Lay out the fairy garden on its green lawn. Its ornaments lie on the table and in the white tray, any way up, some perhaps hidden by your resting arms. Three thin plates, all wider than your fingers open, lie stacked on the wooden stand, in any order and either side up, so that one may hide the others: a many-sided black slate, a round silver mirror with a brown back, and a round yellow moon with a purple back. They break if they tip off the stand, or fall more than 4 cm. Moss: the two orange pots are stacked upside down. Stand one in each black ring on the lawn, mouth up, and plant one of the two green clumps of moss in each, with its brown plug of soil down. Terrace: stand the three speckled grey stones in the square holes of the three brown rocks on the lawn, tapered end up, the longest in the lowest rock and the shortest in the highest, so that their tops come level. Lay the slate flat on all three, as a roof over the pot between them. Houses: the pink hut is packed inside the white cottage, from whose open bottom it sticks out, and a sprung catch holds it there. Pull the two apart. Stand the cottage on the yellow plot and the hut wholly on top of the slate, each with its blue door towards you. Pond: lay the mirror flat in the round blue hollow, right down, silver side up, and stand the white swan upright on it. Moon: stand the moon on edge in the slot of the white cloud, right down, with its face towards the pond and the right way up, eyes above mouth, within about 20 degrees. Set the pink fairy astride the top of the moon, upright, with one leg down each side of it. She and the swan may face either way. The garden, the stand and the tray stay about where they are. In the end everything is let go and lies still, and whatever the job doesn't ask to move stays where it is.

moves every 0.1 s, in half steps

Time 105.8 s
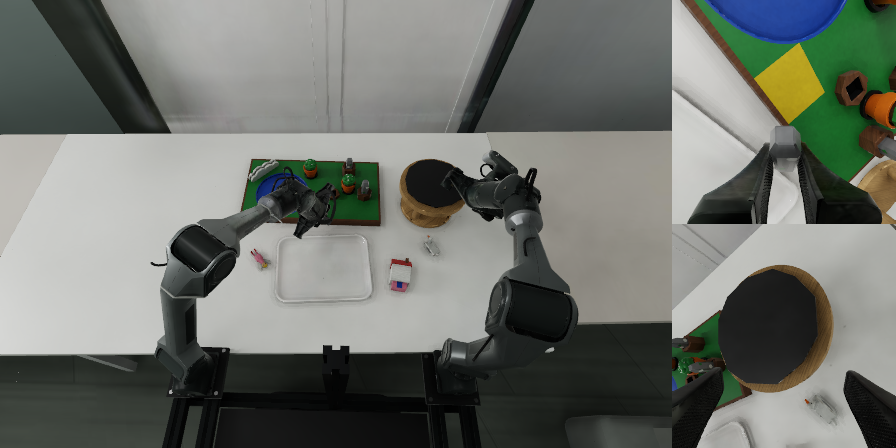C559 R578682381486580558579544458099 L489711384520592535556460573020

R506508503496506520500 L504488542527528532490
R506506503496506520500 L504486544529528532490
R506506505498506520500 L502486544529528532490
R506506505498506520500 L504486544529528532490
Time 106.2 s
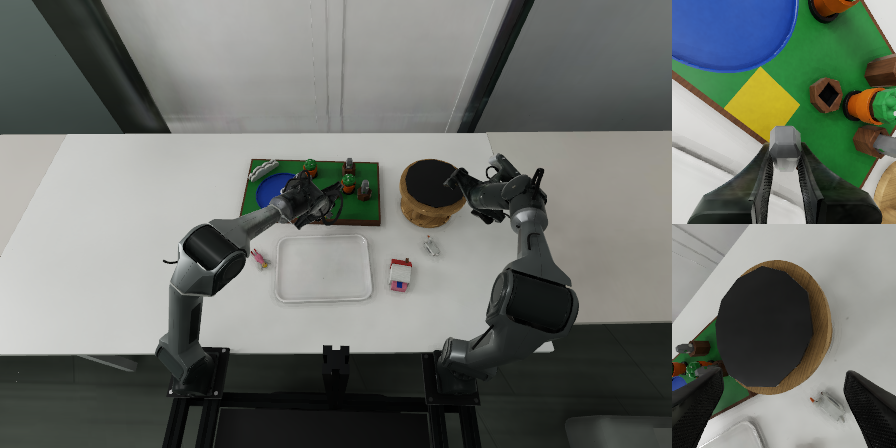C559 R579685382480580557572551453099 L490710390511588545573462557020

R506506505498506520500 L504484546529530532490
R504506504498506520500 L506482546529530532490
R504506504498504518500 L506482546529532532490
R505506506498504518500 L508480545531532531490
